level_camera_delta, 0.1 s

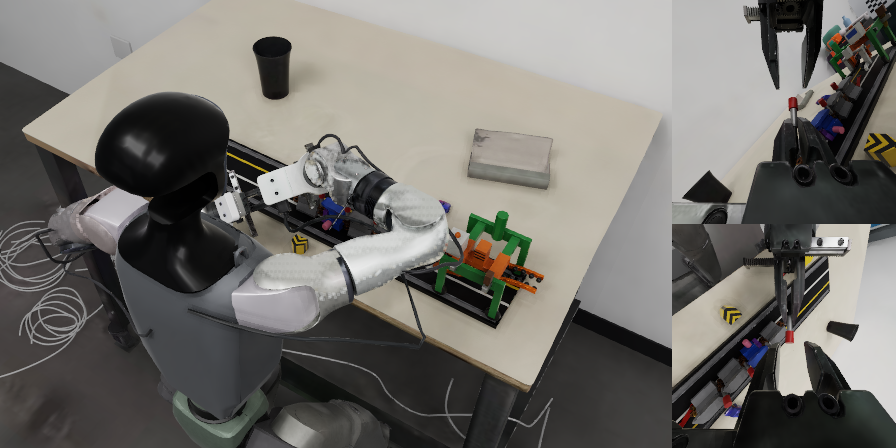R -59 784 823, -33 74 58, -34 -67 66, 25. L -95 819 839, 94 -17 30, 33 67 -66, 7. Camera 923, 0 73 68, 100 0 0

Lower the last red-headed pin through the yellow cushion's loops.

R500500500500500500501 L502496498500501498493
